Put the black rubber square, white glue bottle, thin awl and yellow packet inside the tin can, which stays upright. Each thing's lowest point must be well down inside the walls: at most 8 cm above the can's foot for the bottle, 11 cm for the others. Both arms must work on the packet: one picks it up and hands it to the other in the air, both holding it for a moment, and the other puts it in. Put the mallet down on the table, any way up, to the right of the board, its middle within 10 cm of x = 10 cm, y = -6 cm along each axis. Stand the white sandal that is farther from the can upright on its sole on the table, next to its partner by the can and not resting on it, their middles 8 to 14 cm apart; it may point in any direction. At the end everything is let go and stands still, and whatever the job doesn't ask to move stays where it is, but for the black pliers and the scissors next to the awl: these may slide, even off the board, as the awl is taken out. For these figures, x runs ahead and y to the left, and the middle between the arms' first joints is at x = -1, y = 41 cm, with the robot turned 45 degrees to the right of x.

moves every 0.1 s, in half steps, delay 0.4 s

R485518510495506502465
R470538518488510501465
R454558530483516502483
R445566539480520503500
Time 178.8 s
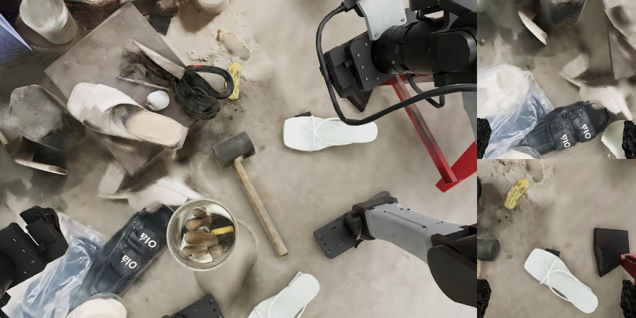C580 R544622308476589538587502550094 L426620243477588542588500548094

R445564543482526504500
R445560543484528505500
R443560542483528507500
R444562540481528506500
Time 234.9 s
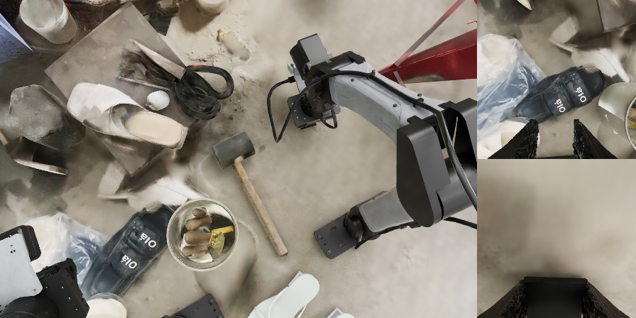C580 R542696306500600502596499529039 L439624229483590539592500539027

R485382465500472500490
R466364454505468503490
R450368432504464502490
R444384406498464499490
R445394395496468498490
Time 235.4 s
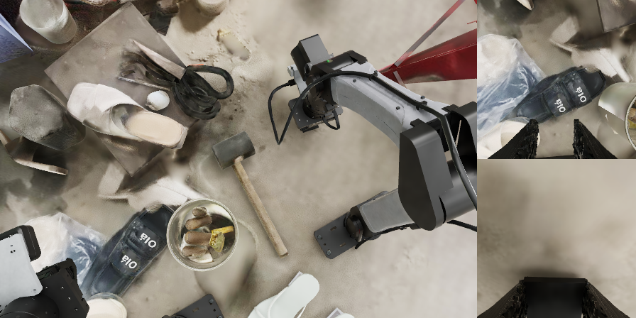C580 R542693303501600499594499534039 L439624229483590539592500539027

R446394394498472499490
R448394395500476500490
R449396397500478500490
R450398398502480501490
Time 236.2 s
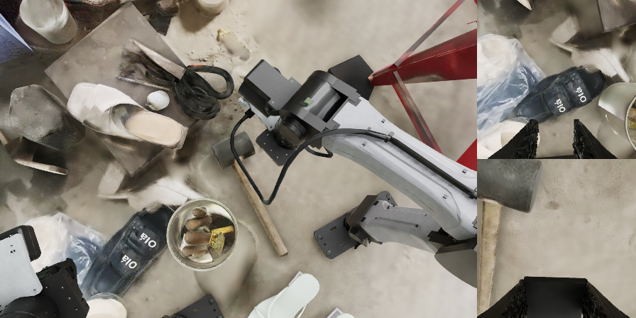C580 R521663281496600503573501568039 L439624229483590539592500539027

R457468436502490496490
R453476436504488497490
R450476437505488498490
R448474440506490501490
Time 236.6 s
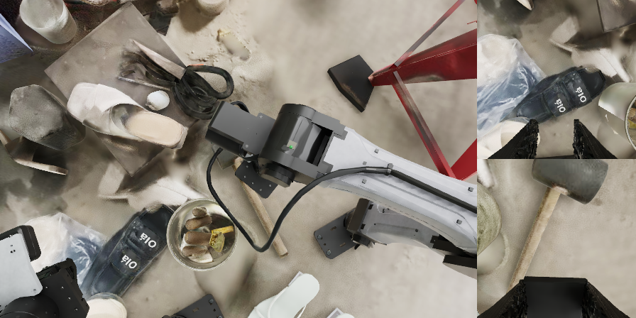C580 R511654267493600503563502578039 L439624229483590539592500539027

R445474441506490501490
R446478444509488500490
R444480443509488500490
R454482450510490499490
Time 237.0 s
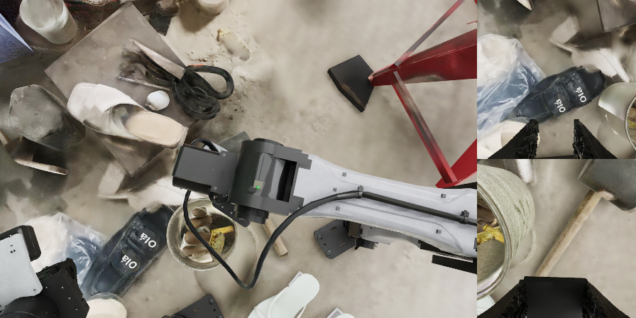C580 R501653256494600501554502584039 L439624229483590539592500539027

R465500460508492493490
R477518472509494487490
R492538485508498481490
R502544492509500480490
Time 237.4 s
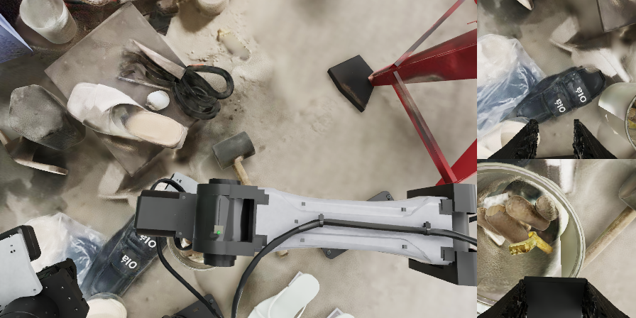C580 R491653246493600501545502589039 L439624229483590539592500539027

R505538498509502484490
R507522499508502489490
R509522500509502491490
R506520501509502491490
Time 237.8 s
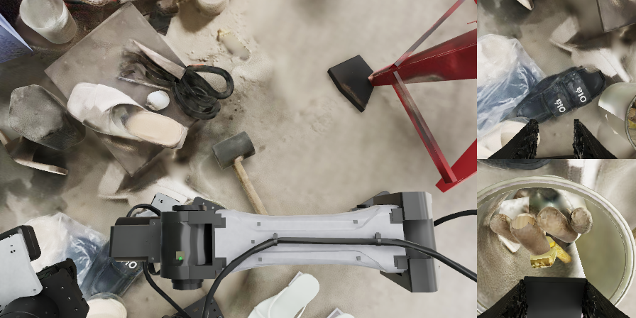C580 R486659240500600502541499591039 L439624229483590539592500539027

R505524503509502491490
R502522501508502493490
R502520501508502493490
R502516501507502495490
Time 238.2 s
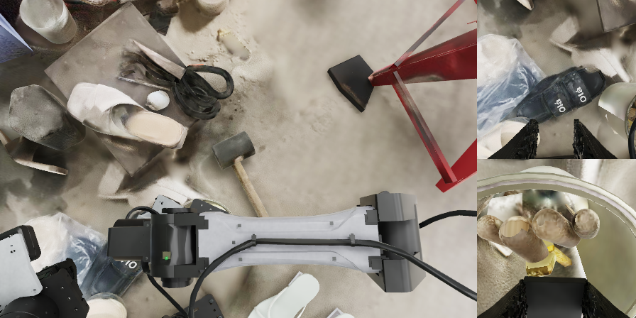C580 R487664240506600502541496591039 L439624229483590539592500539027

R502516501507500495490
R502518501508500493490
R502512501507500495490
R502506501508500498490
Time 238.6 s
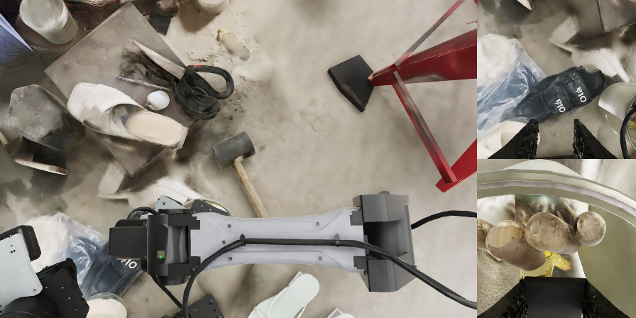C580 R487667240510599502541494591039 L439624229483590539592500539027

R502500501507500499490
R502498501507500499490
R502496501507500499490
R502496501507500499490
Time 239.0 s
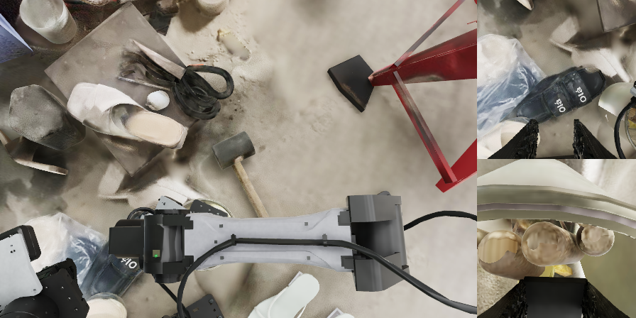C580 R487670240513599502541492591039 L439624229483590539592500539027

R502496501507500499490
R502496501
R501496503
R501496503
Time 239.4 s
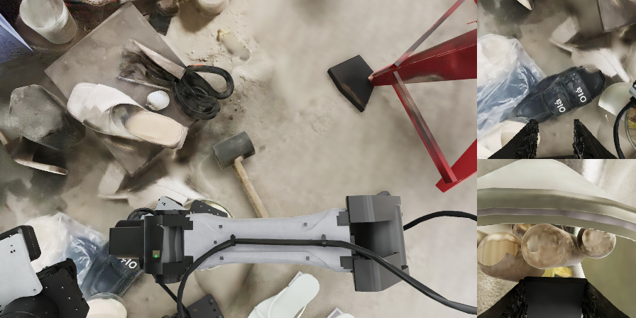C580 R487670240513599503541492591039 L439624229483590539592500539027

R502496501
hold
hold
hold
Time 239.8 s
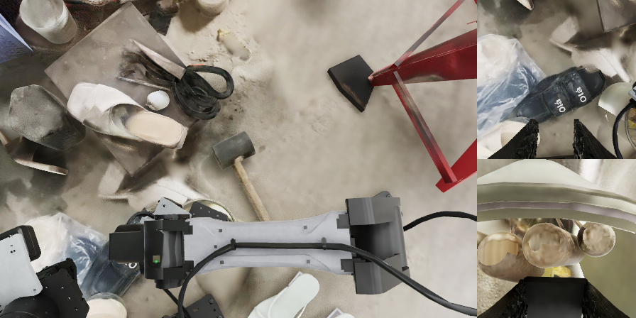C580 R487670240513599506541489591039 L439624229483590539592500539027

R503496499499500497514
R503496499499500497509
R500478500499500506508
R500462500500500513500
R497430501502500526500
R495398502503500540500
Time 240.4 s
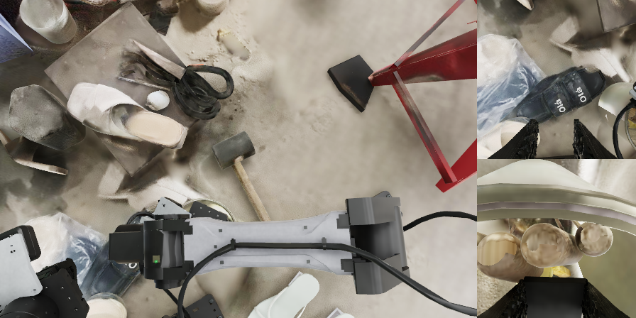C580 R487670240513599506541489590044 L439624229483590539592500539027

R494372503505500550500
R491364504505500555500
R494404503504500539500
R496446503503500524500
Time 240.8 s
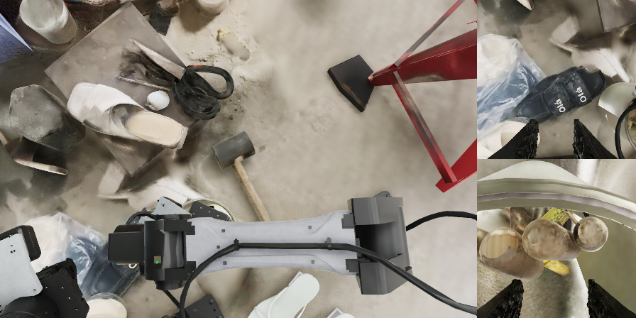C580 R487667240509599507542490590048 L439624229483590539592500539027

R496478503502500513500
R496486503501500510500
R497486501500500509500
R497486501500500509500
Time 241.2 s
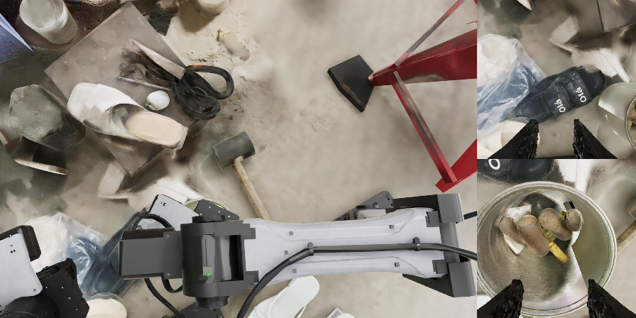C580 R486650241488599508543498590048 L439624229483590539592500539027

R497486501500500509500
R497488501501500507500
R496494500
R496500500
R496504500
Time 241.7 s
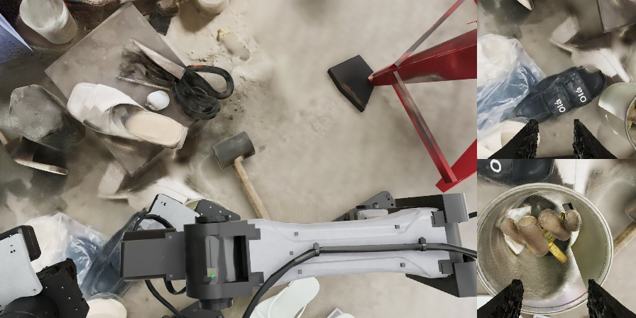C580 R486649241486599509543498590048 L439624229483590539592500539027

R498504499
R498504499
R496504498
R496502500
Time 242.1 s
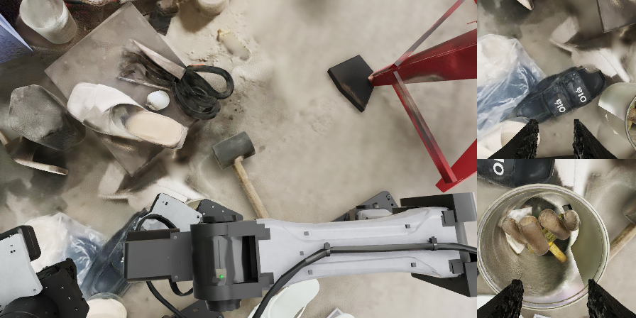C580 R487648241484598509543498590048 L439624229483590539592500539027

hold
hold
hold
hold
hold
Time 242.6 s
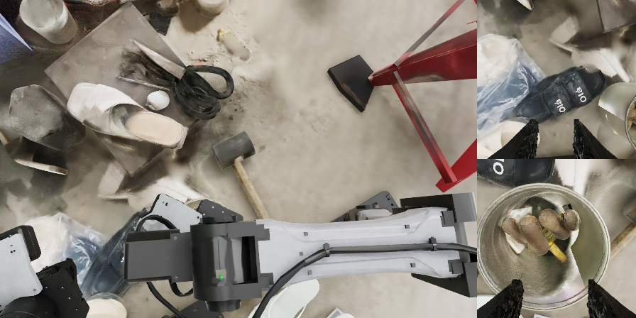C580 R487648241484598509543498590048 L439624229483590539592500539028

R510504515498506499500
R521506529496514500500
R535508553493526501500
R544502569492534502500
R538498557491530504500
R537502549488530505500
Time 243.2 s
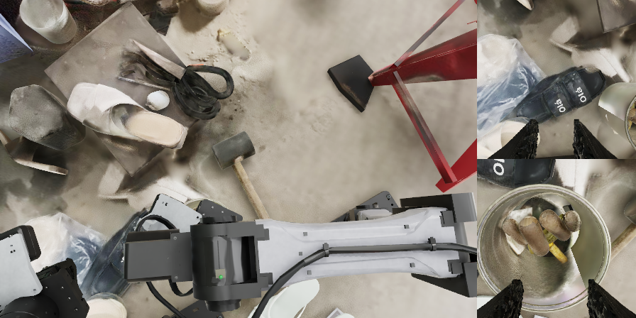C580 R487649241485598509543498590048 L439624229483590539592500539028

R539510550486532504500
R532510542487526502500
R531518544488530505500
R530528541486532506500
